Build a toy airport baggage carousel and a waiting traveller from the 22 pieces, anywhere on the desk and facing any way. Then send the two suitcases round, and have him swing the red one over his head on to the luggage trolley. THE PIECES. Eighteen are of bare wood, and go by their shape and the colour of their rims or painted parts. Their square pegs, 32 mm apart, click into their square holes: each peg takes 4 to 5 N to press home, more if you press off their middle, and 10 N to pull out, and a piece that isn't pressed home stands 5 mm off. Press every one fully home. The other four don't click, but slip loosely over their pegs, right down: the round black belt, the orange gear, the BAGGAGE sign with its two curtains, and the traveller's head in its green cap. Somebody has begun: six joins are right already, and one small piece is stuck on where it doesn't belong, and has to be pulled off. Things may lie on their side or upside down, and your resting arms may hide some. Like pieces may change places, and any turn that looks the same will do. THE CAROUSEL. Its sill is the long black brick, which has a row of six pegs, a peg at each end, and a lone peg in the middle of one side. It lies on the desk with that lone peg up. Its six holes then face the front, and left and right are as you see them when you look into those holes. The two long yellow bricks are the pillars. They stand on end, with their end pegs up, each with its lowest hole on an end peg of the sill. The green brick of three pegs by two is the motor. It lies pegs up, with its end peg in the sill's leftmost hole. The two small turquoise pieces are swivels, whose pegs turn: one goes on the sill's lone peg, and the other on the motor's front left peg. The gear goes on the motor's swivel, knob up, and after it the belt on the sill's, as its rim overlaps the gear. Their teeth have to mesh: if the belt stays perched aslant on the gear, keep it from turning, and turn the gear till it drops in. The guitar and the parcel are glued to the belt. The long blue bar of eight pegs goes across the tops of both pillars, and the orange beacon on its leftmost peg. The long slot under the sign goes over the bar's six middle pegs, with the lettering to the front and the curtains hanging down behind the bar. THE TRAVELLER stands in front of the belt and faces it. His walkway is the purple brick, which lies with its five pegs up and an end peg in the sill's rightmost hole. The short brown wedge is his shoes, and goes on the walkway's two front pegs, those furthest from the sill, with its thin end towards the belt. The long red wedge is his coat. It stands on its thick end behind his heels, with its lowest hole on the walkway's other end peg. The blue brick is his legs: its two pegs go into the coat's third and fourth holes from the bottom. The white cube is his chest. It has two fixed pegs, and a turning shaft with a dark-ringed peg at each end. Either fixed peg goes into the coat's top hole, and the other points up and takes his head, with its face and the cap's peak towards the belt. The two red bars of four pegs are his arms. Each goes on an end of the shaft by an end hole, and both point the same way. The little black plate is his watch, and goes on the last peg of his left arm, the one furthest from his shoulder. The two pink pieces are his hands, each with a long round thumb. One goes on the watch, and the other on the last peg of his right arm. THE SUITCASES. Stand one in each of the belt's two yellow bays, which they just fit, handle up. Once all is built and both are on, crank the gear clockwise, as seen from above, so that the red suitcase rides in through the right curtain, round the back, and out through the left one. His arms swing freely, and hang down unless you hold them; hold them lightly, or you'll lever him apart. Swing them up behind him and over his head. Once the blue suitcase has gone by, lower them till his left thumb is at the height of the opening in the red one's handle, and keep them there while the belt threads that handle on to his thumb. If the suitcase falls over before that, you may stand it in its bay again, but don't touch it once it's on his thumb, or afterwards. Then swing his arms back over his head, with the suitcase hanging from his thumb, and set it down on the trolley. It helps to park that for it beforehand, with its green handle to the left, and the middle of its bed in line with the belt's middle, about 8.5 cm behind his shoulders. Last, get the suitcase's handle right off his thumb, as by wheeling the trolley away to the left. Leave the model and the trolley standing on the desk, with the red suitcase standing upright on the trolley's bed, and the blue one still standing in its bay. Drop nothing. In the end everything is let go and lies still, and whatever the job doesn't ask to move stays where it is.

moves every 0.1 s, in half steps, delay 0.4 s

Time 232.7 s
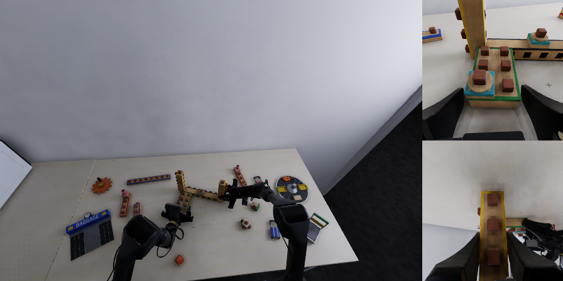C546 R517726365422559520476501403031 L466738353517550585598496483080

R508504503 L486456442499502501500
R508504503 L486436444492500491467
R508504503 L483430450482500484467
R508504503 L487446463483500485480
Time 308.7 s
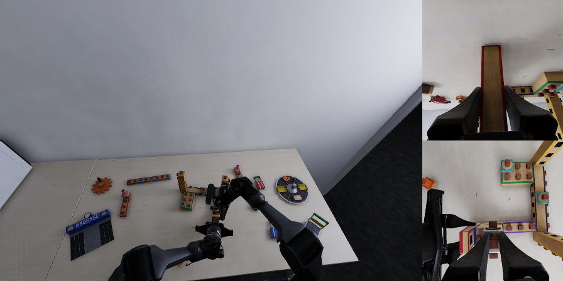C546 R509700337463593505512500599013 L509723325509580559401502512031

R500496497
R500496497
R500496497
R499496499
R499496499
R496496498
R496496498
R496496498
R496496498
R496496498
R496496493
R496498487 L500500500
R495500480 L501500499499498499490
R494502476 L503500500
R492502480
R490502487
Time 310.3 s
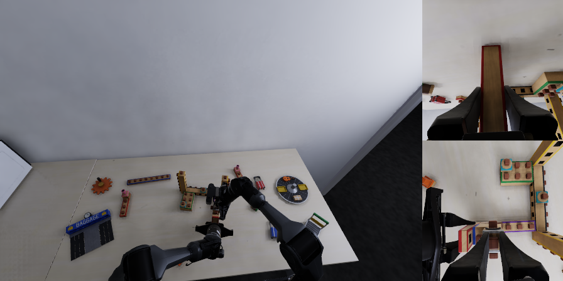C546 R510700337464593505512499599013 L510723325509580559401502512031

R492502491
R492502494
R492502494
R492502494
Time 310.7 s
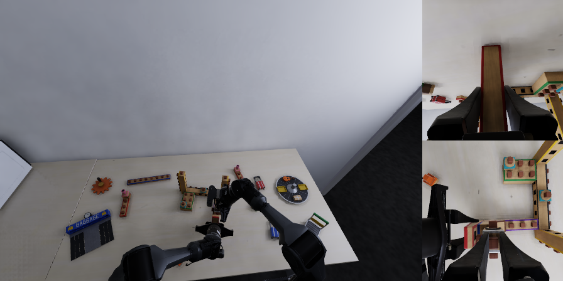C546 R510700335464593505512500599013 L510723325509580559401503512031

R492502494
R492502494
R492502494
R493502496
R493502496
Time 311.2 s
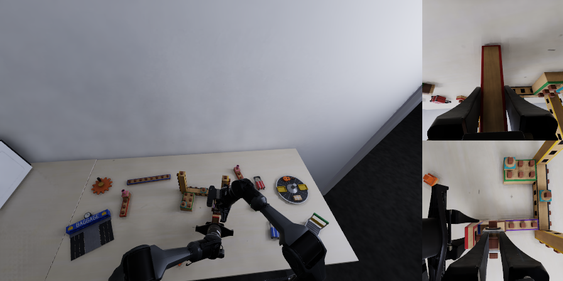C546 R510700335464593505512499599013 L510723325509580559401503511031

R495502494
R495502494
R495502494
R495502494
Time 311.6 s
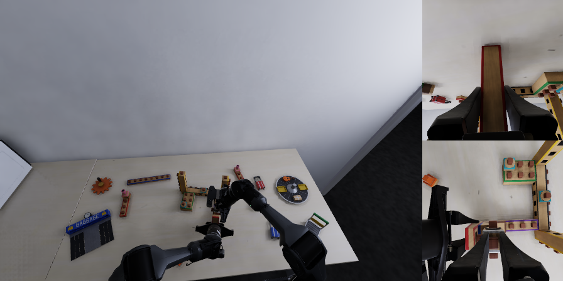C546 R510700335464593506512499599013 L510723325509580559401503511031

R493502496
R495502494
R496502496
R496502496
R496502496
R496502496
R496502496
R496502496
R496502496
R497500497
R497500497
R497502503
R496502507
R493502507499500501490
R490500504
R493500504
R494500505
R494500505
R494500505
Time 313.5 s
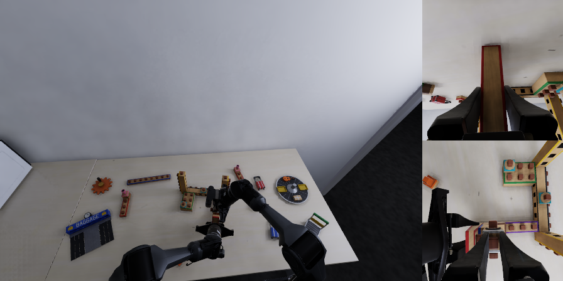C546 R509700335463593506512499599013 L510723325509580559401503511031

R500502500
R503504494
R504506493
R504504496
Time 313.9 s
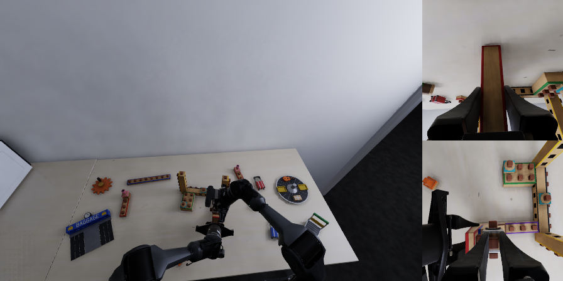C546 R508700335463593506512499599013 L510723325509580559401503511031

R504506496
R504506496
R503504494
R503506494
R504506496
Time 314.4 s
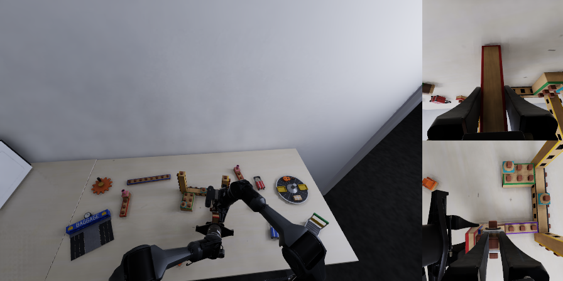C546 R508700335463593507513498599013 L510723325509580559401503511031

R504506496
R503506494
R503506494
R504506496
R504506496
R503506494
R503506494
R504506496
R504506496
R506504500
R507504507
R508504512
R509502516
R509502521
R511502520
R511502517
R511502517
R511502517
R511502514
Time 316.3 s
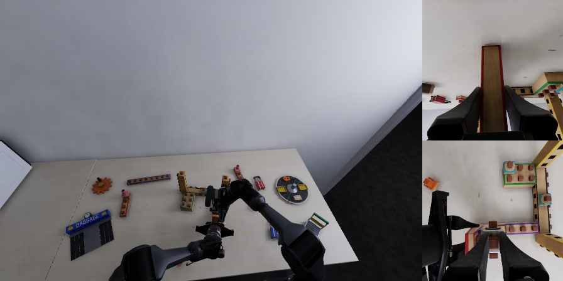C546 R508700335463593505512500599013 L510723325509580559401503511031

R508502509
R505502506
R503502503
R503502503
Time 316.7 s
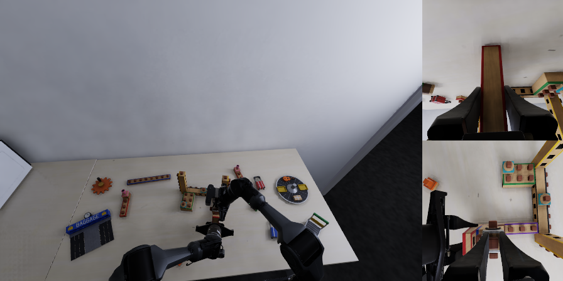C546 R509700337462592505512500599013 L510723325509580559401503511031

R503502503
R503502503
R503502503
hold
R502502496 L501500499
R500502489 L503500497
R500502483 L503500497
R499502479 L504500496
R498504477 L506498497
R499504479 L506498497
R501504480 L504500496
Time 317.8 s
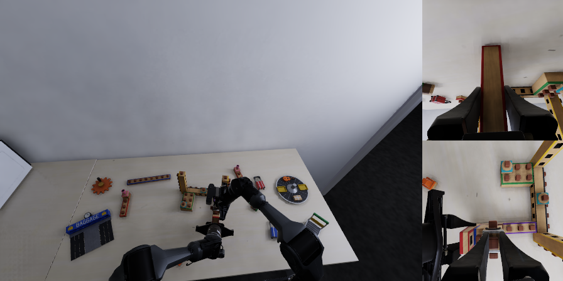C546 R509700337462592505512500599013 L510723325509580559401503511031

R499504482 L503500497
R499504482 L503500497
R499504482 L504498496
R499504482 L503500497
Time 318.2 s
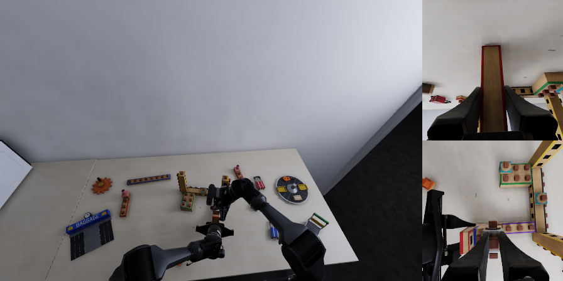C546 R509700337462592507513498599013 L510723325509580559401503511031

R499504482 L503500497
R499504482 L504500496
R499504484 L503500497
R500504489 L503500497
R500504492 L503500497
R500504492 L503500497
R500502492 L504500496
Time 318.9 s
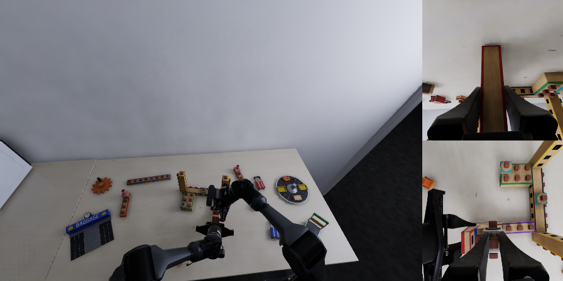C546 R509700336462592507512497599013 L510723325509580559401503511031

R500504492 L503500497
R500504492 L503500497
R500502492 L503498497
R500504492 L503498497
R500504492 L503500497
R500504492 L503500497
R500504492 L503498497
R499502493 L503498497
R499502493 L503500497
R499502493 L503500497
R501500499 L503498497
R504498504 L503498497
R505496509497500497490 L503500497
R504496507 L503500497
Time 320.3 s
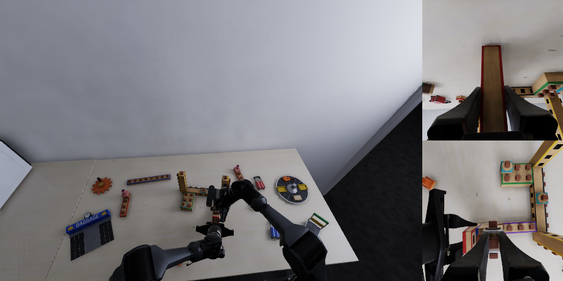C546 R509700336462592507513497599013 L510723325509580559401503511031

R503496509 L503498497
R501496510 L503498497
R500496511 L503500497
R500496508 L503500497
R500496508
R501496510 L503500497
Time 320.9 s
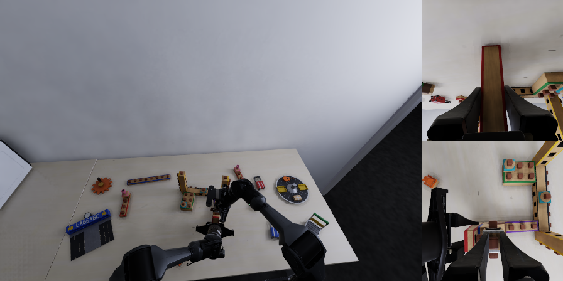C546 R509700335463593505512499599013 L510723325509580559401503511031

R500496508 L503500497
R500496508 L503498497
R501496510
R500496508
R500496508
R501496510
R500496508
R500496508
R501496510
R500496511
R500496511
R500496511
R500496511
R500496511
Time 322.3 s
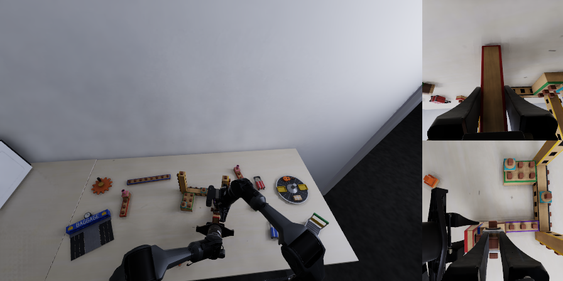C546 R510700335464593504511500599013 L510723325509580559401503511031

R500496508
R500496508
R500496506
R500496506
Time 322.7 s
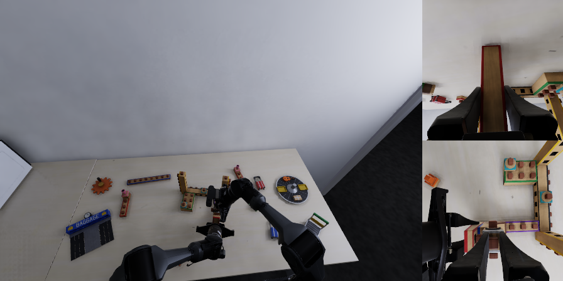C546 R510700335464593504511500599013 L511723324509580559401503511031

R499498501 L500500500
R497500494
R496502490 L503500500499498499490
R496502487
R498502489
R496502490
R496502490
R496502490
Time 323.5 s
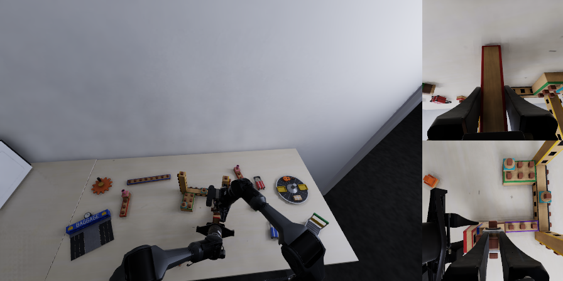C546 R510700335464593505513500599013 L511723324509581559401503511031

R496502490
R496502490
R497502491
R497502491
R496502493
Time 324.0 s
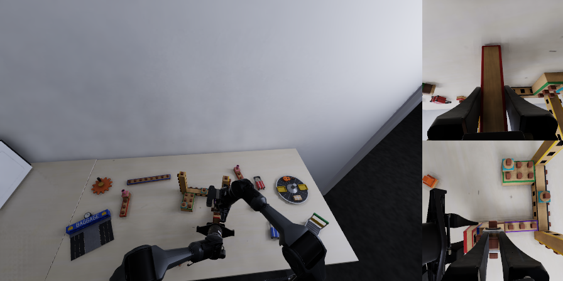C546 R510700335464593506513499599013 L511723324508581559401503510031

R496502493
R496502493
R497502494
R496502493
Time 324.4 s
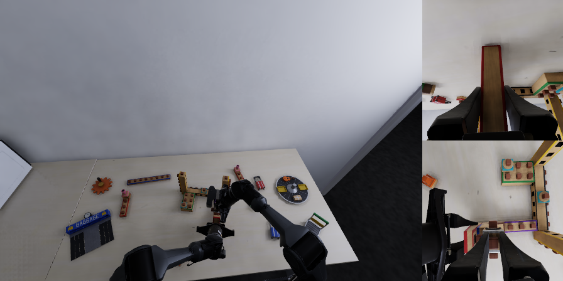C546 R510700335464593506512498599013 L511723324508581559401503510031

R497502494
R497502494
R497502494
R497502494
R497502494
R497502494
R497502494
R497502494
R496498501500500503490
R497492508501500504490
R494492508
R493492507
R493492507
R493492507
R493492507
R493492507
R497494503
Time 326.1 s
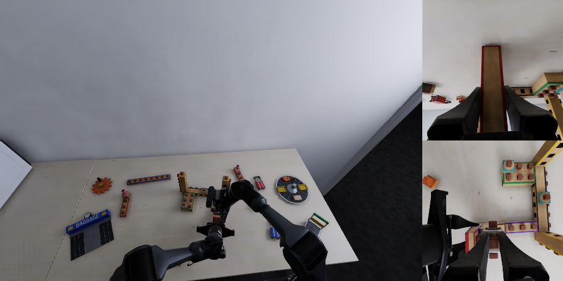C546 R509700335463593506512498599013 L511723324508581559401503510031

R500496497
R503498494
R503498494
R503498494
R502498496
R502498496
R503498494
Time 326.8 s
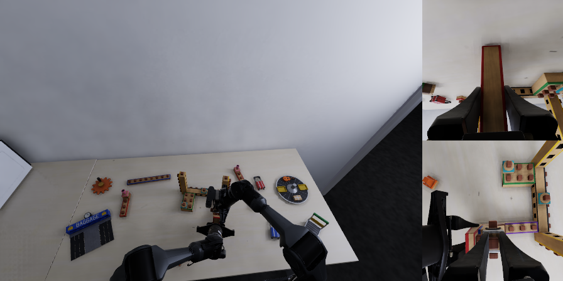C546 R509700335463593507513498599013 L511723324508581559401503510031

R503498494
R502498496
R502498496
R503498494
R503498494
R502498496
R502498496
R503498494
R503498494
R502498496
R502498496
R502498496
R503498494
R503498494
R502498496
R502498496
R502498496
hold
R502498496
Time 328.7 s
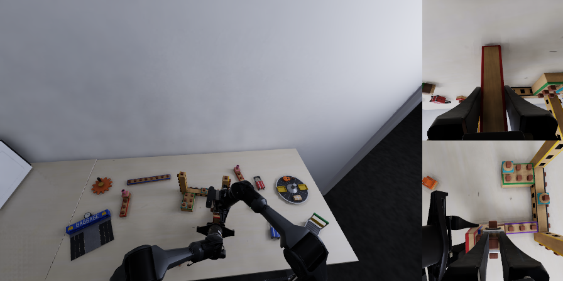C546 R509700334463592507513497599013 L511723324508581559401503510031

R502498496
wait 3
R504500504497498500490
R505502509494496500490
R505502511494496500490
R505504514493496498490
R507504519494496497490
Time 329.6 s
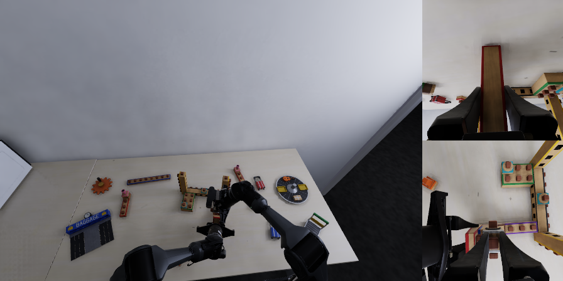C546 R509700334462592508513497599013 L511723324508581559401503510031

R508504520
R508504520
R509504519
R508504517
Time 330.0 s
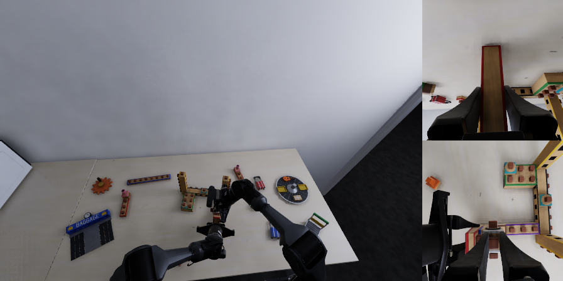C546 R509700335462592503510501599013 L511723324508581559401503510031

R508504517
R509504519
R508504520
R507504519
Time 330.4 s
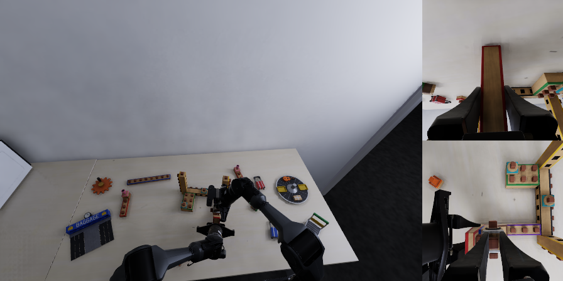C546 R509700335462592501509503600013 L511723324509581559401503510031

R508504517
R508504517
R508504517
R507504519
R508504517
R508504517
R508504517
R508502517
R508504517
R508504517
R508504517
R508502517
R508504517
R507502516
R507502513
R507504513
R507504513
R507504513
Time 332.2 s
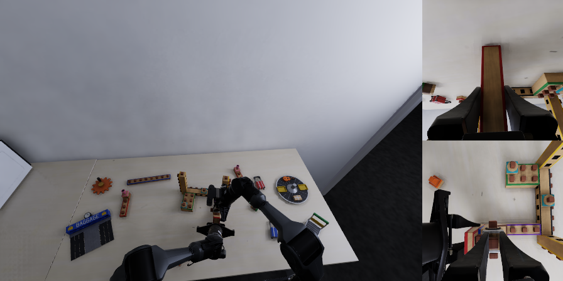C546 R509700335462592501509503600013 L511723324509581559401503510031

R508504514 L503500497
R508504517 L504502496
R509502516 L504500496
R507502513 L504500496
R507502510 L504500496
R505502509 L504500496
R505502509 L504500496
R505502509 L504500496
R505502509 L504500496
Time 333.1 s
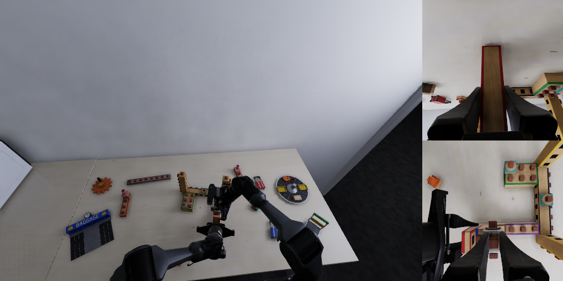C546 R510700336462592501509503600013 L511723324508581559401503510031

R505502509 L503500497
R505502509
R504502507
R503502506
R503502506
R501502504
R501502504
R501502504
R501502504
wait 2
R503500500 L501500499
R506496497 L503500500500498500490
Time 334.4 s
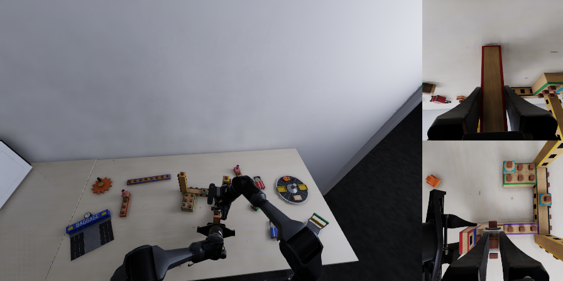C546 R510700337462593501509503600013 L511723324508581559401503510031

R506496497
R506498497
R504498496
R504496496
R504496496
R504498496
R503498494
R504498496
R503496494
R503496494
R503498494
R503498494
R503498494
R503496494
R503496494
R502498496
R502498496
R502498496
R502496496
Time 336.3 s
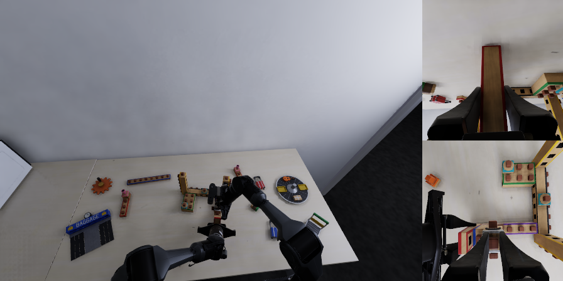C546 R510700337462593502510502600013 L512723324508580559400503509031

R502496496
R502498496
R502498496
R502498496
R502498496
R502498496
R502498496
R502498496
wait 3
R499500493 L500500500
R499500487
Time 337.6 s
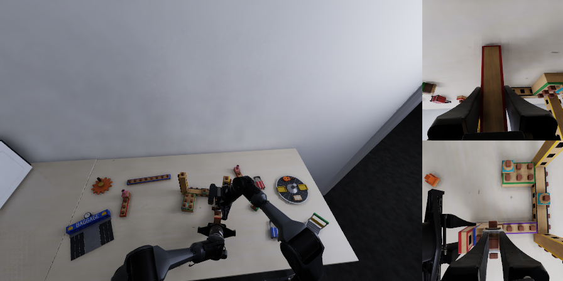C546 R511700337462593502510502600013 L512723324508581559400503509031

R498502483
R495502480 L501500499
R492502483
R493502487
R492502488
R492502491
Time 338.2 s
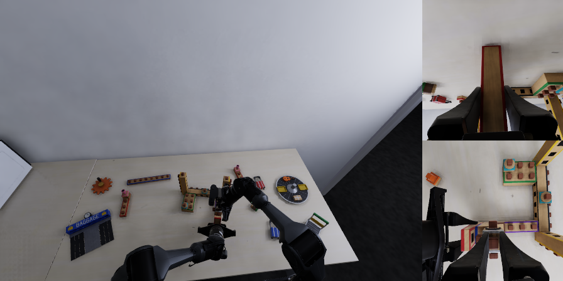C546 R512700335463593502510502599013 L512723324508581559400503509031

R492504491
R492504491
R492502491
R490502493
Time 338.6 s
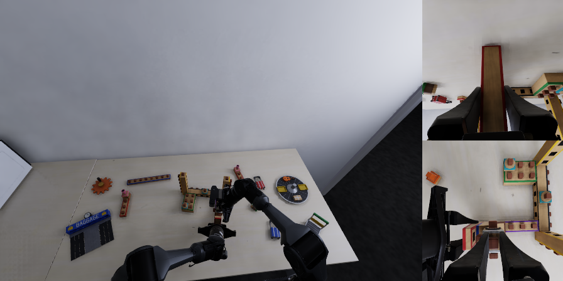C546 R512700335463593503510501600013 L512723324508581559400503509031

R490504493
R492504491
R492504491
R490502493
R490502493
R492504491
R490502493
R490502493
R490504493
R490502493
R490502493
R490502493
R490504493
R490502493
R490502493
R490502493
R492502491
R492502494
R492502494
R492502494
R492502494
R494502497
R496502501497500503490
R492502500
R487500501
R486500500498502504490
R484500501
R486500500
R486500500
R490502495
R495504491499500501490
R493504490
R495504491
R493504493
R493504493
R493504493
